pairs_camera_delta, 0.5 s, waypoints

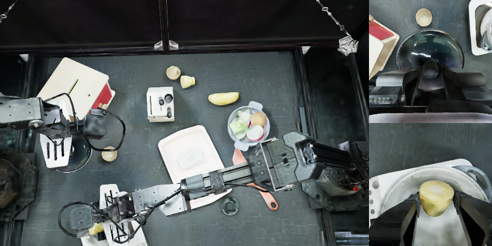R -223 260 898, -63 41 66, -23 -91 35, 34. L -287 61 864, -1 36 93, 16 92 -36, 25. Camera 1007, 1 -36 -93

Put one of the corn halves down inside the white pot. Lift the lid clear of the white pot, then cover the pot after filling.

R: position x=-2 y=+3 z=-2 rotation rx=-0.1 ry=-1.0 rz=+0.2 grip=-34 | L: position x=+0 y=+0 z=+0 grip=-25
